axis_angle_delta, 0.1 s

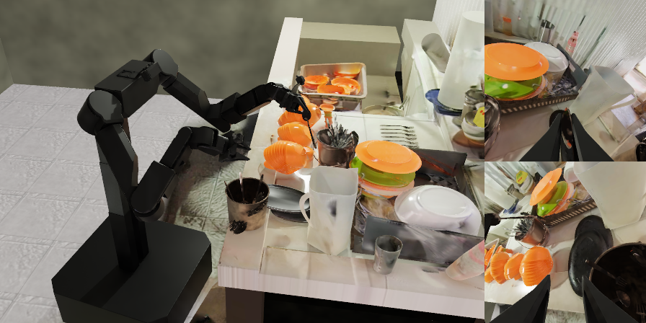R 488 -63 253, 71 49 -50, 17 -81 -56, 35. L 622 234 291, 88 -42 -22, -31 -86 40, 11. Camera 965 -1397 1189, -29 77 -56, 94 35 0

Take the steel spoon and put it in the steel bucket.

right position: -0.8 -0.1 -0.1; rotation: -0.81 -0.49 0.33 10.7; gripper: 3.6
left position: 1.5 3.7 0.2; rotation: 0.63 0.52 0.58 8.7; gripper: 0.0
